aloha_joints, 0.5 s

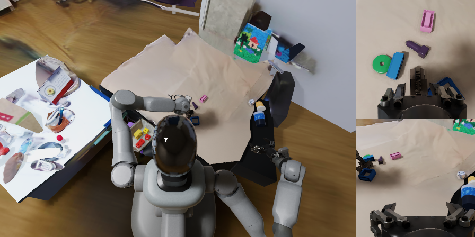R joints -132 51 111 121 51 -34 -50, 299 -472 205, 75 28 -60, 35 -94 1, 97. L joints 139 76 -91 -89 -146 23 -44, 551 -70 56, 38 -18 -91, -43 -91 0, 47. Camera -181 -7 1301, 48 1 -88, 6 -100 2
[2.423, 1.322, -1.581, -1.561, -2.554, 0.396, -0.769, 0.49, -2.312, 0.889, 1.932, 2.117, 0.887, -0.601, -0.875, 1.00]

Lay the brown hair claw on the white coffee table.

[2.499, 1.346, -1.593, -1.491, -2.497, 0.405, -0.754, 0.49, -2.312, 0.889, 1.932, 2.117, 0.887, -0.601, -0.875, 1.00]
